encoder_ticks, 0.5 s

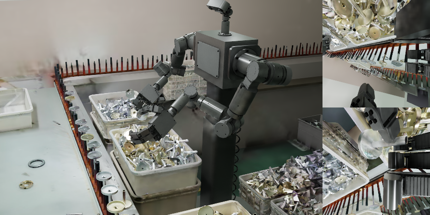R joints -104 46 -144 142 145 35 11, 351 -264 211, 22 -34 -91, -94 -31 -12, 0, tips -61 -88 113, -61 -97 121, -32 -95 98, -6 -90 63. L joints -102 -110 -35 83 -121 90 -146, 470 82 298, 48 -88 -6, 48 32 -82, 90, tips -59 64 141, -77 162 130, -57 191 129, -11 105 32. Camera 940 1680 986, -32 -88 -34, -94 34 0
867,2569,413,3666,3694,2443,2178,0,-61,-88,113,-61,-97,121,-32,-95,98,-6,-90,63,883,800,1647,2991,671,3069,384,90,-59,64,141,-77,162,130,-57,191,129,-11,105,32

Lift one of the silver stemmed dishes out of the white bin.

898,2555,395,3710,3725,2492,2161,0,-61,-88,114,-61,-97,121,-32,-95,98,-6,-90,64,883,800,1647,2991,671,3069,384,93,-59,64,140,-77,161,130,-57,190,129,-11,105,32
